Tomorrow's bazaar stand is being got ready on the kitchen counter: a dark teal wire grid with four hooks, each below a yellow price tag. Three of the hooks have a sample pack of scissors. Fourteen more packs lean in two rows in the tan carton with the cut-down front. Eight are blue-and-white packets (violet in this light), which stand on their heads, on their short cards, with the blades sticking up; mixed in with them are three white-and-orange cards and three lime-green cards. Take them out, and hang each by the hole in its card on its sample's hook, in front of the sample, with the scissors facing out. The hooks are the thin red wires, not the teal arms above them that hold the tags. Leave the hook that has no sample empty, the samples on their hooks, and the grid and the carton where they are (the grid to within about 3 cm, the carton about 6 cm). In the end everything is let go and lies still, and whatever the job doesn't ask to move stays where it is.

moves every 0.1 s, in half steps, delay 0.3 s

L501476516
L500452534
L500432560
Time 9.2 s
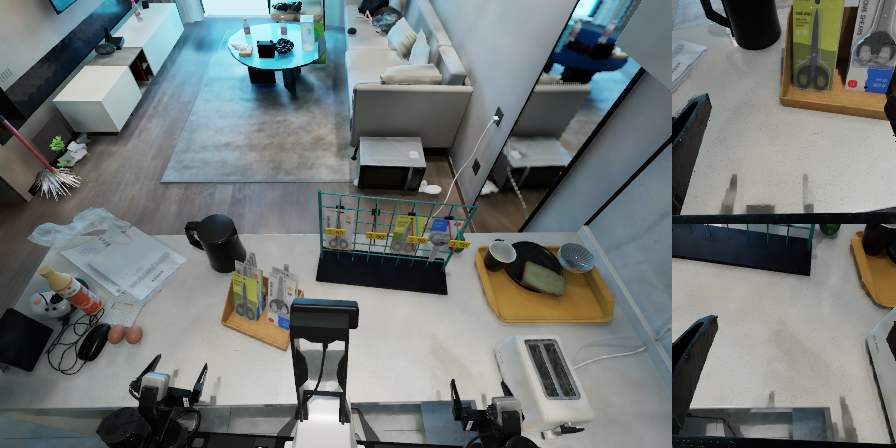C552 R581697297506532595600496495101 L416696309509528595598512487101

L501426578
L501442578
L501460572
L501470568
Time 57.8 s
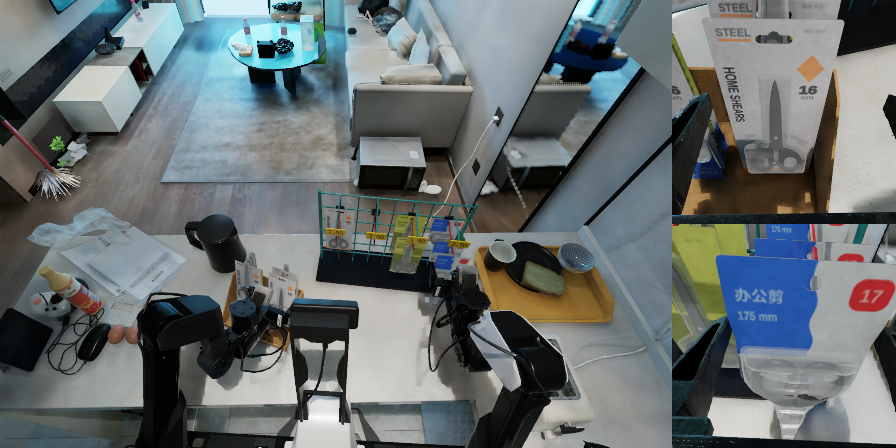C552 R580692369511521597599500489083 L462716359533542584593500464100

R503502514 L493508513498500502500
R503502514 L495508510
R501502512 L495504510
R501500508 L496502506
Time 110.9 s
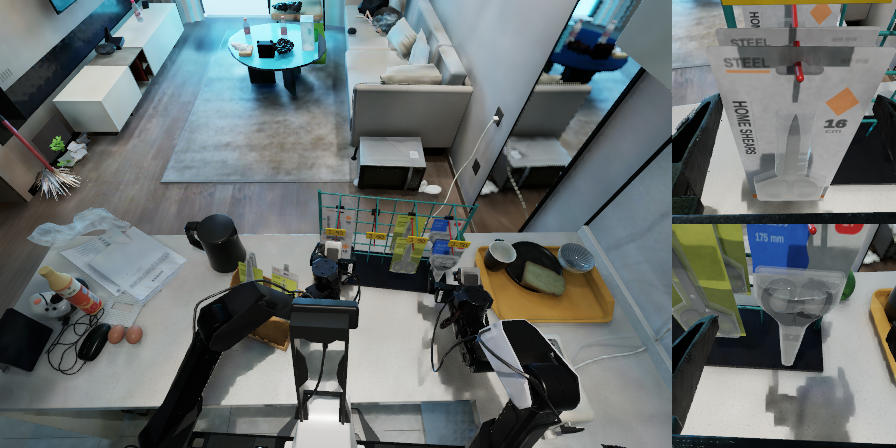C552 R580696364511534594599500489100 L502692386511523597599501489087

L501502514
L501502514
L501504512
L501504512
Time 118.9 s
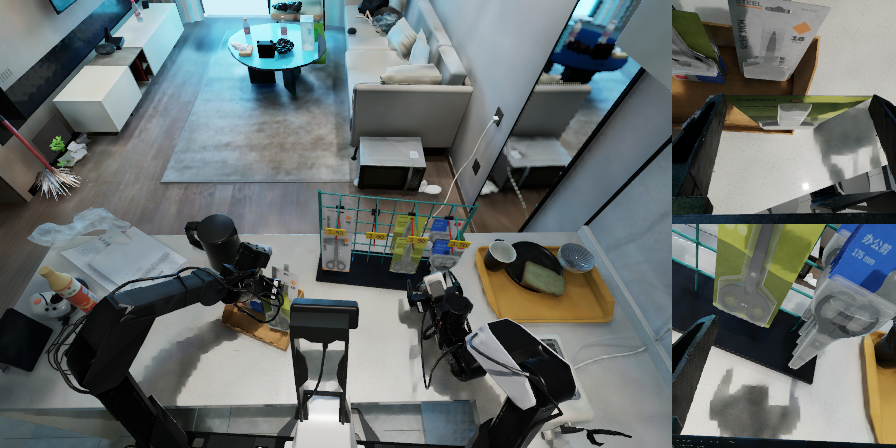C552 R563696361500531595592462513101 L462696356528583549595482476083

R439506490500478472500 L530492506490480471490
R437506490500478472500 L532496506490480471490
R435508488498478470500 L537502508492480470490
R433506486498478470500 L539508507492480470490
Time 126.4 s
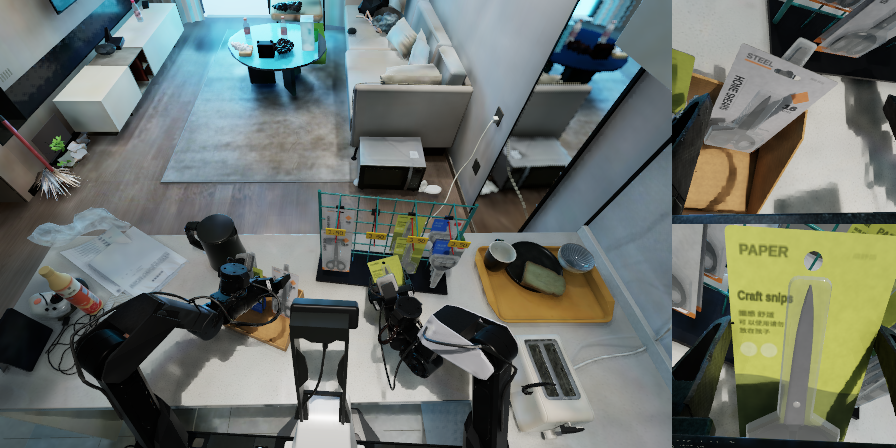C552 R540697365499522598595471507082 L458704367539554574590462480100

R534484502504516528490 L442508508518510527500
R538486503504516524490 L444510508516508527500
R539490507501512516490 L451510511511506521500
R533494510501506510490 L459510513509504515500
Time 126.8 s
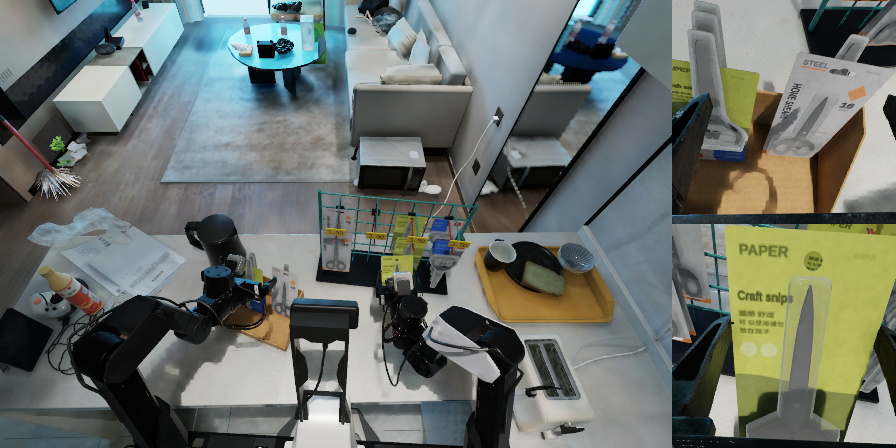C552 R546694366507520598599492494082 L447706369535551578593484468100

R522494506502502506490 L473508512505502510500
R515498509 L481510511500500506500
R511500511 L485506515
R511500513 L487504517502500502500
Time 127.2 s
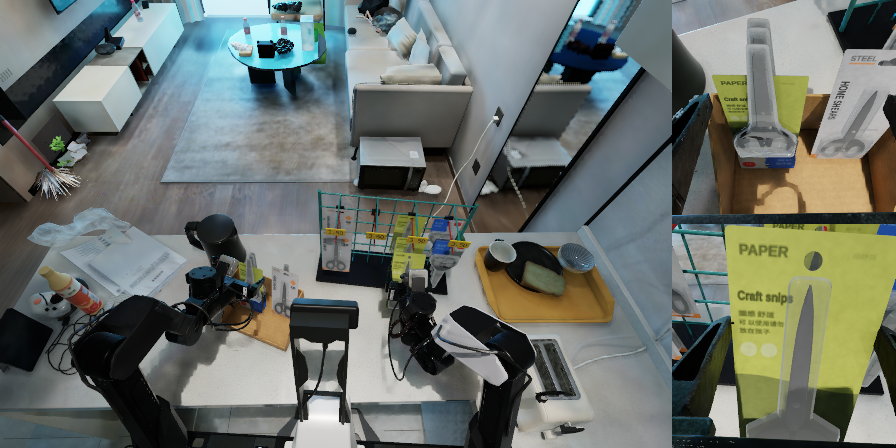C552 R552693367511521597599500489082 L440706371532549581593498464100

R507500510 L491504511
R503500510 L491506511
R501502512 L491506513
R501502512 L491506513
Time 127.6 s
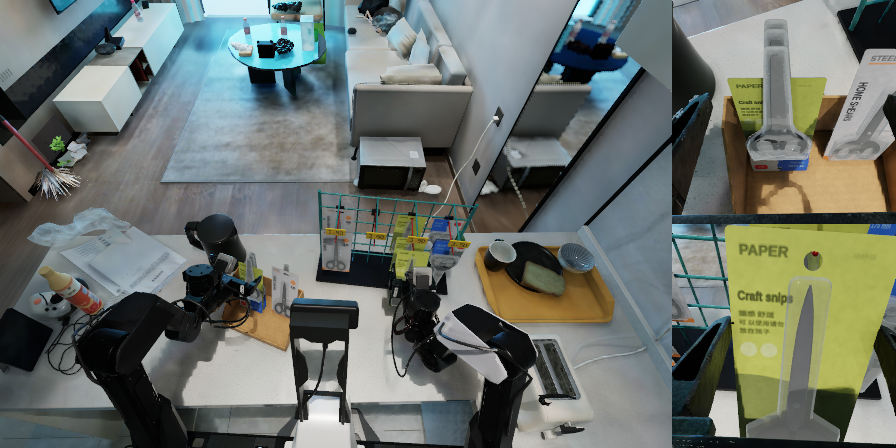C552 R554694369511520597599500489082 L438707373532549581593500463100

R503502510 L493506511
R503502510 L493504511
R501500508 L495504508
L496502504
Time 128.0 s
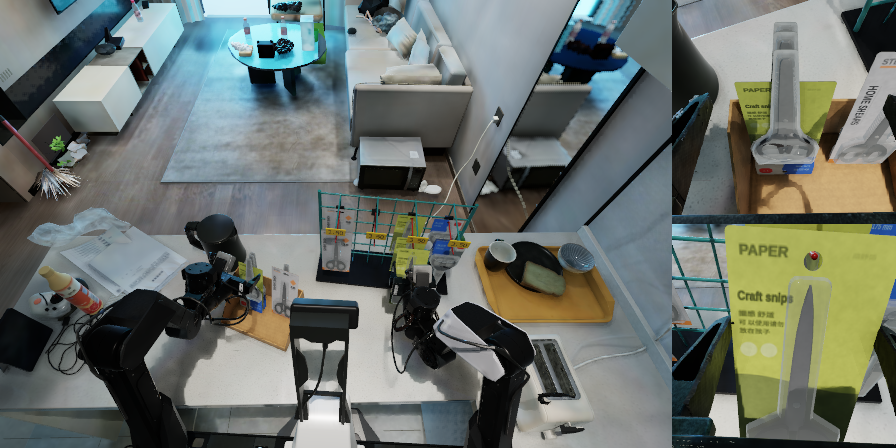C552 R554694371511520597599500489082 L437708375532548581593500463100

L498504500
L498504500
L498504500
L496504500
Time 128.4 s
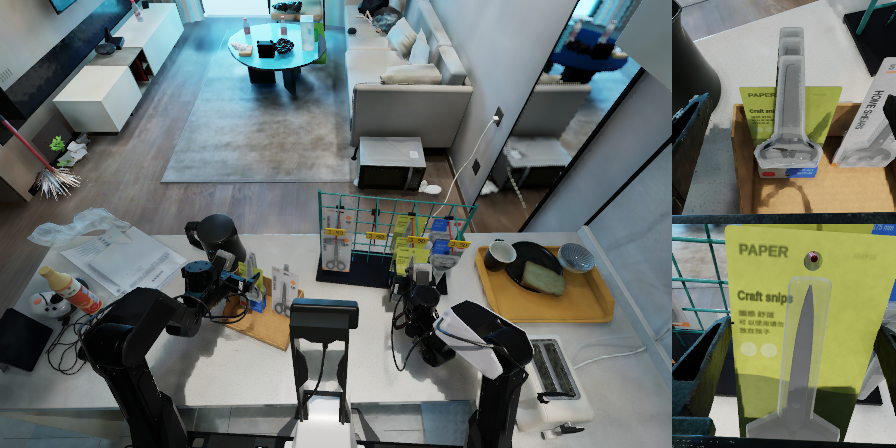C552 R554694372511520597599500489082 L437708376532548582593500463100

hold
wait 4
R502500502 L502500502500500500460
R502502506 L504500504500500500460
R503506510 L504502506500500500462
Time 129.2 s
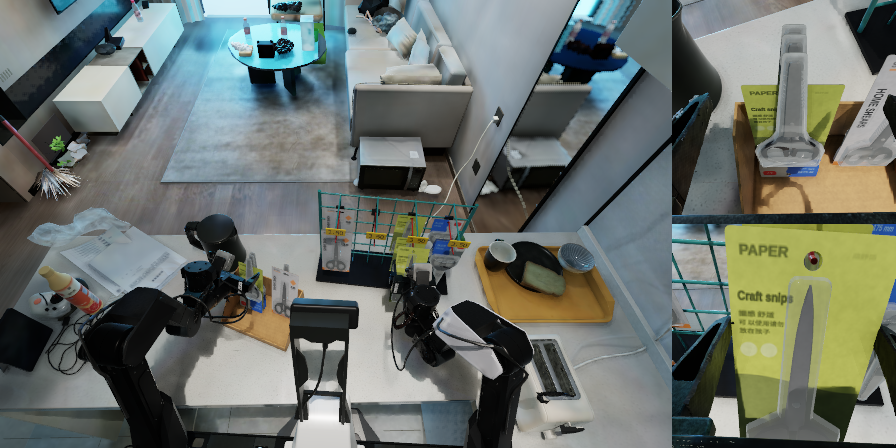C552 R554694372511520597599500489082 L436708376532548581593500463100

R505508512 L505502508500500500481
R505508512 L507504508500500500493
R505508512 L507504508
R503510514 L506504506
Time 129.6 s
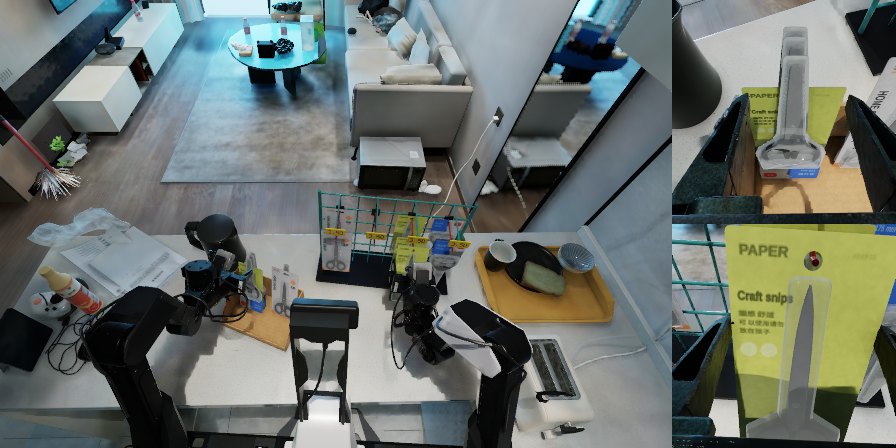C552 R554695373511520597599500489082 L436708377532549581593500463049

R503508514 L507502508
R503504514 L507500508
R503502514 L505502508
R503502516 L505502508
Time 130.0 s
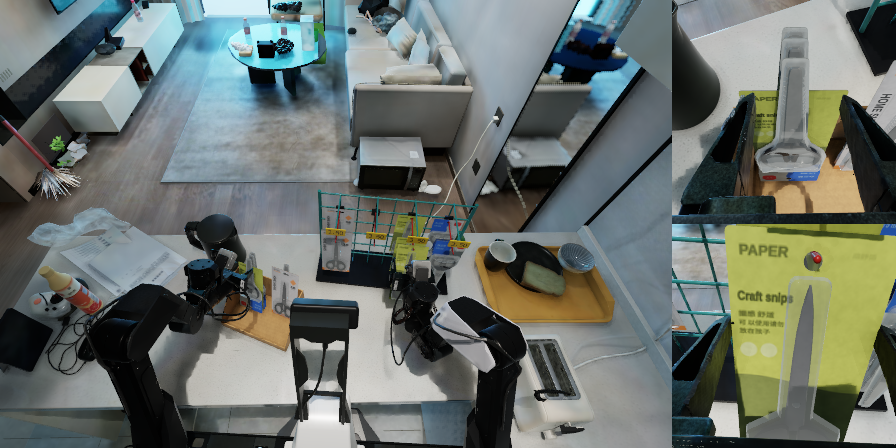C552 R555697376511520597599500489082 L437710378532549581593500463048

R503502516 L505502510
R503502516 L507500510
R503500516 L507502508
R503502514 L507502508
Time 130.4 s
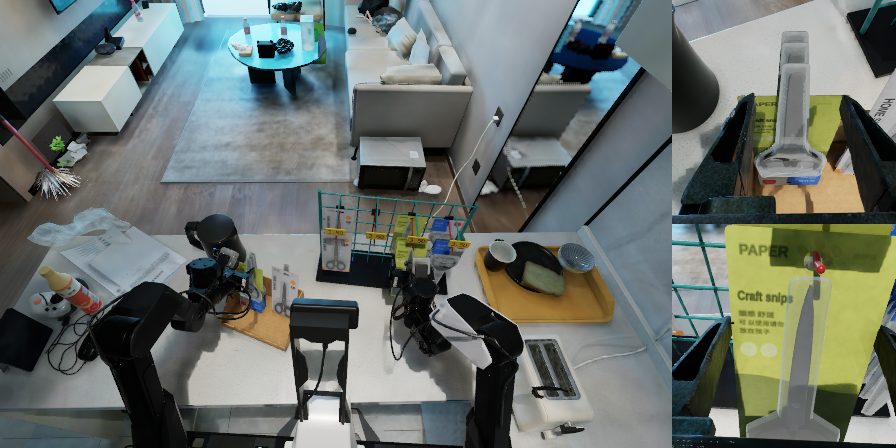C552 R555697378511520597599500489082 L438710380532549581593500463048

R503502514 L505502508
R503504514 L505500508
R505504512 L504502506
R504502506 L504500502
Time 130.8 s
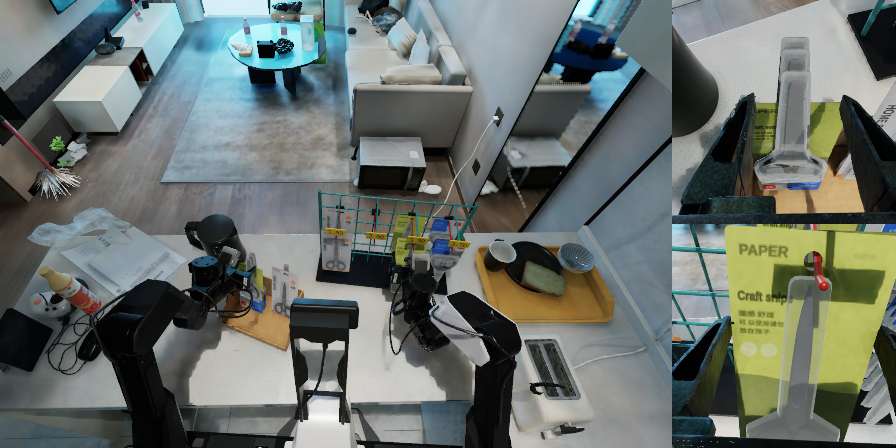C552 R555697381511520597599500489082 L438711381532549581593500463048

R502502502
L504498502
L502498502
hold
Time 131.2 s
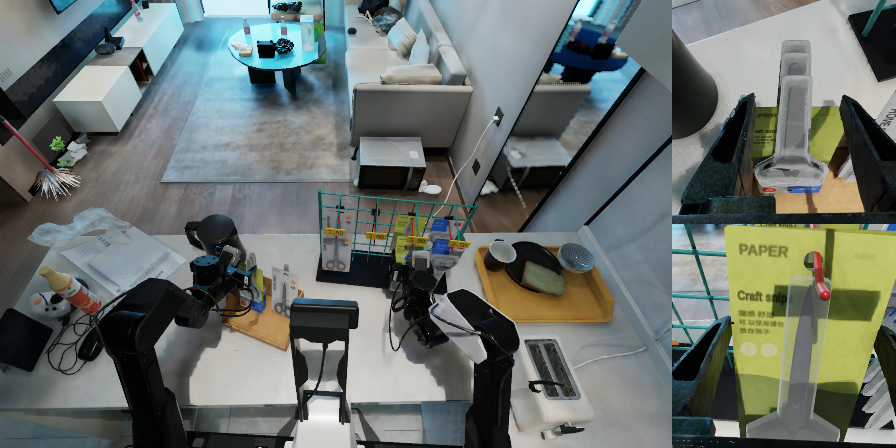C552 R556698382511520597599500489082 L438712382532549581593500463048

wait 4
L498498496
L497498492
L498498494
L498500496
L498496498
L498496498
hold
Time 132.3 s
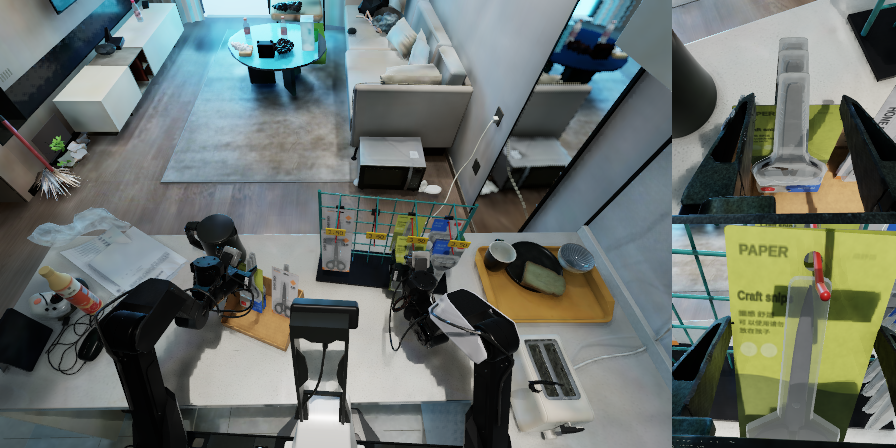C552 R556698383511520597599500489082 L439712382532549581593500463048

hold
hold
hold
hold
hold
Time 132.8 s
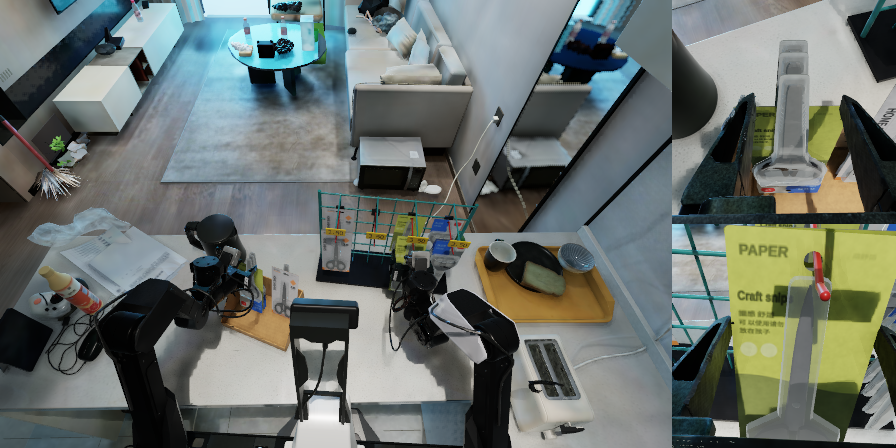C552 R556698383511520597599500489082 L439711381532549581593500463048

R500500500500500500520 L498502500500500498460
R500500500500500500520 L498502500500500498460
R500500500500500500516 L500502502500500500467
L500500502500500500481
L500500500500500500482
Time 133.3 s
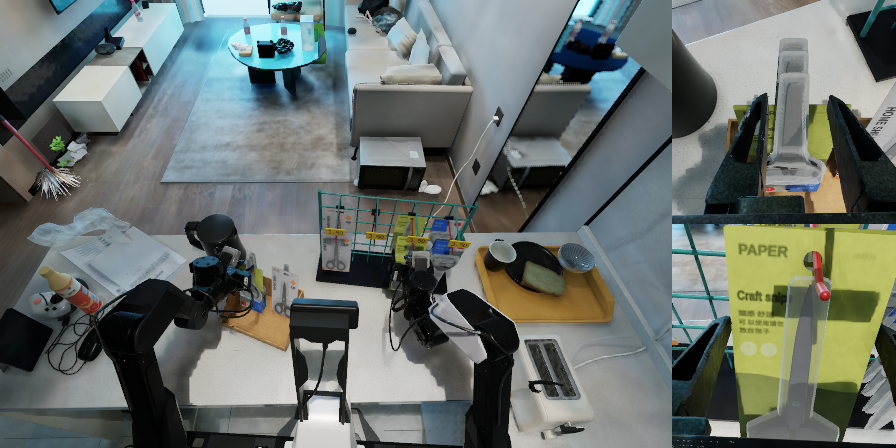C552 R556698383511520597599500489099 L438711381532549581593500463019

L500500500500500500482
hold
R496496476 L495478484
R493492454 L488456469
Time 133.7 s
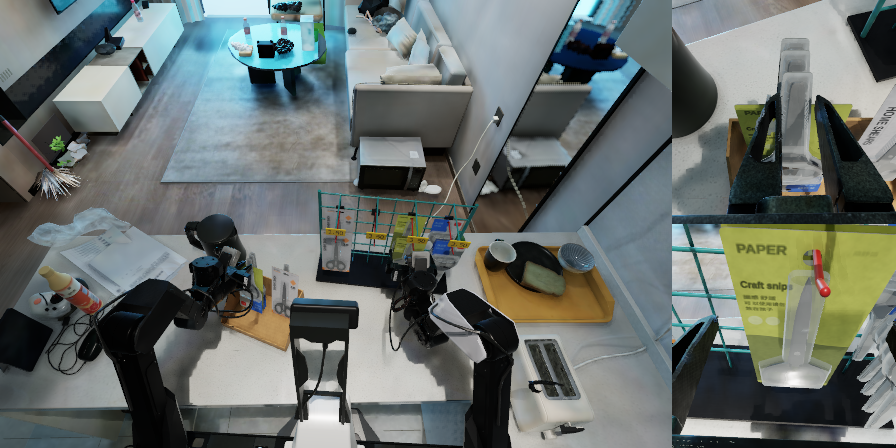C552 R556698383511520597599500489101 L438711381532549581593500463019

R486490445500502506500 L483432463
R482490445499502512500 L484424465
R480494447499502514500 L485426463504498498490
R488494465501500510500 L490448477
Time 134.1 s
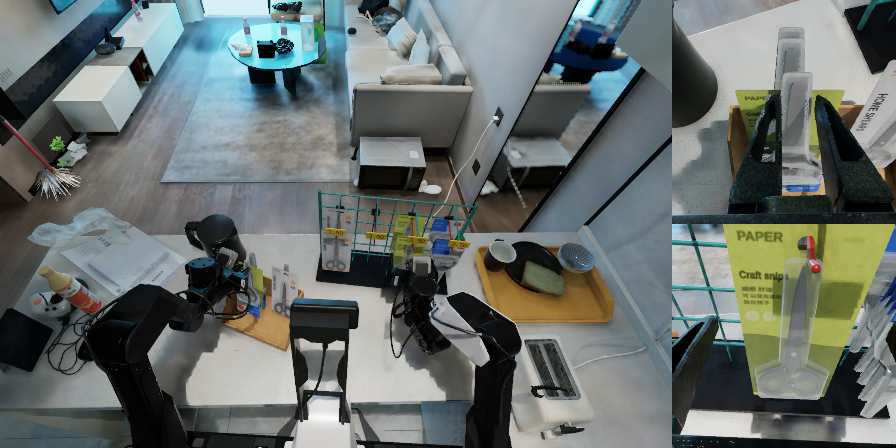C552 R555697376512520597599502487101 L437706376532550580593499464019

R483496479499502516500 L496446476501494490490
R479494483500506526500 L502440470497490480490
R479494487499504520500 L504444474499494484490
R479494491497504522500 L515456491501490480490
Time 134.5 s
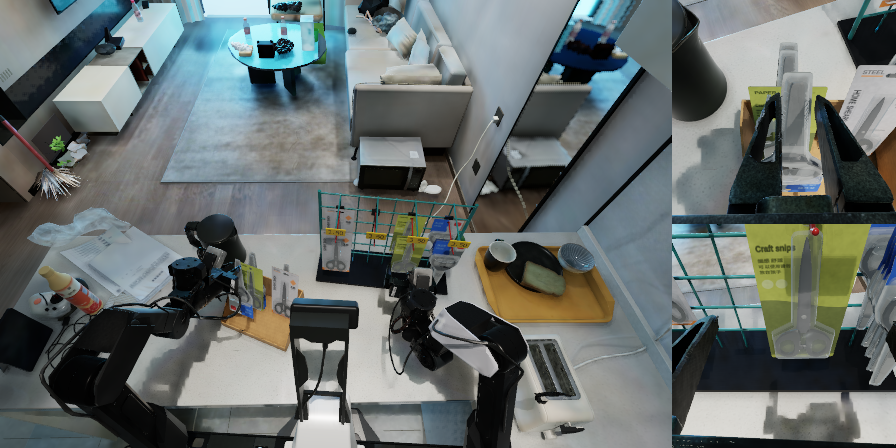C552 R553697369512523597598512485101 L435696370532550581594496466019

R477494492498508532500 L524478498494484470490
R471490492500508536500 L532488498492486468490
R469492492498508534500 L532490500492486468490
R471494490498508534500 L534488502492484468490
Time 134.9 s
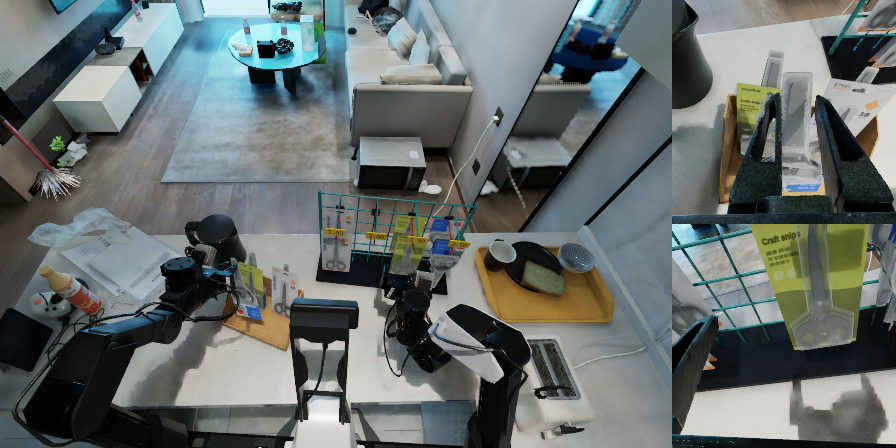C552 R549697367512527596593531479101 L437688367532547582595478476019

R471492490498508534500 L534490504492484468490
R471492490498508534500 L538496501492486466490
R471492492498508534500 L538502499490486467490
R471492492498508534500 L540508497490484469490
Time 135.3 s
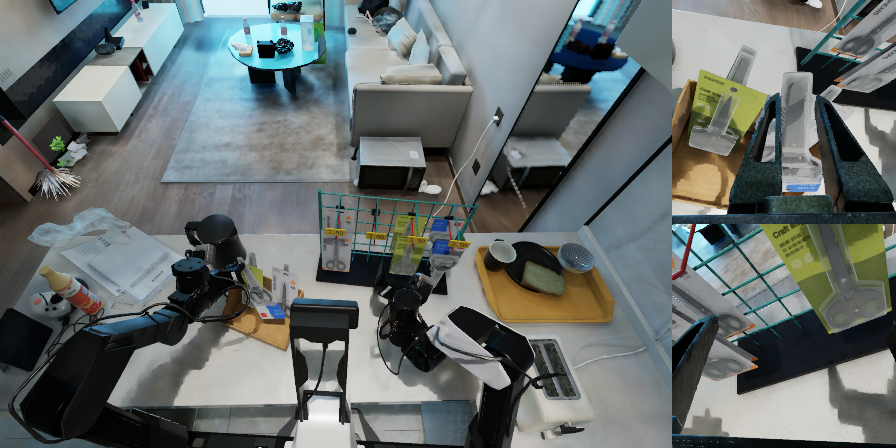C552 R544697365511531594580553473101 L442687367532546583589455490019

R469492490498508534500 L540512499490484469490
R467492488498508534500 L544514499490486469490
R467492488498508534500 L544516499490486469490
R467492488498508534500 L546516499492486466490
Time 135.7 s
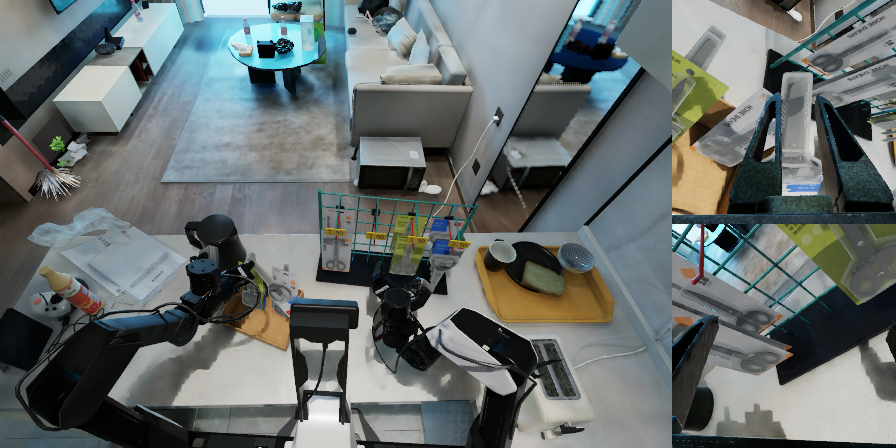C552 R539696363509536593561572467101 L449687367532544584575435505019

R465490488498508534500 L544518499492484468490
R465492488498508534500 L544520497490484469490
R465494488498508534500 L544518497490486469490
R467496490498506532500 L544514499490486467490
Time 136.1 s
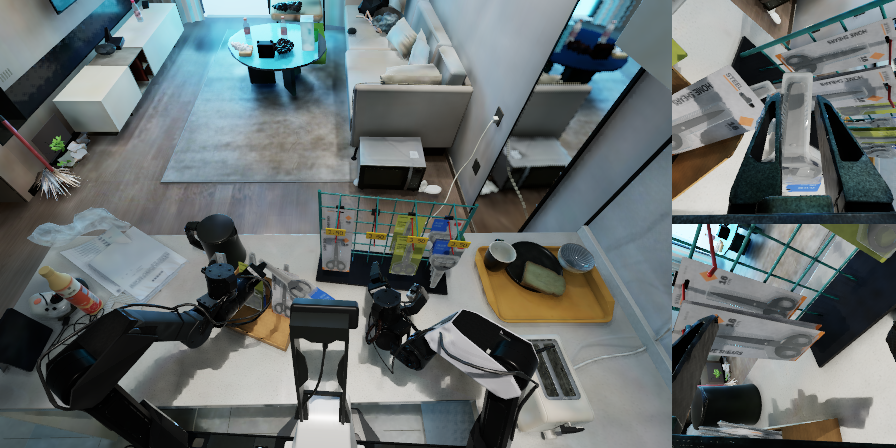C552 R532696360506539592538584462101 L457690367531542585556419519019

R467496490498506530500 L544512501492484466490
R471496490498506526500 L544514501492484468490
R475498492499504520500 L546514501492484466490
R482498493499504516500 L546514501492486468490
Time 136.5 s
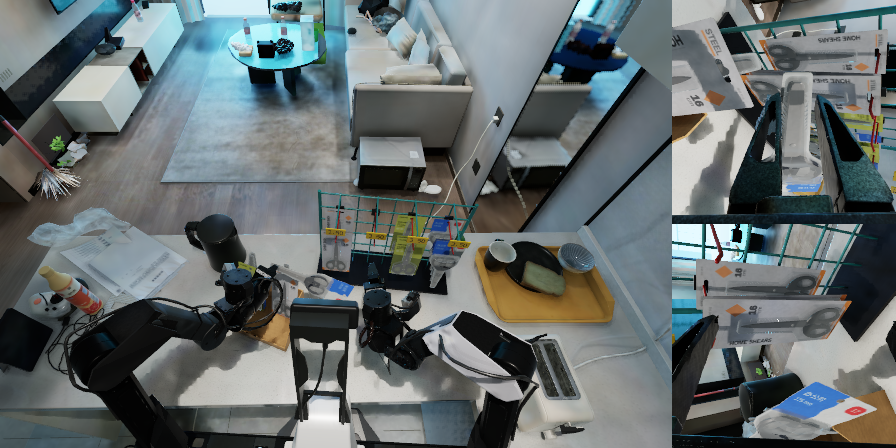C552 R527695358502541591514590459101 L464694367531541586532411532019

R486500495499502512500 L546512499492486470490
R490502507500500506500 L542508499495490478490
R495508518 L540504499497494484490
R497506514 L524498500499496490490
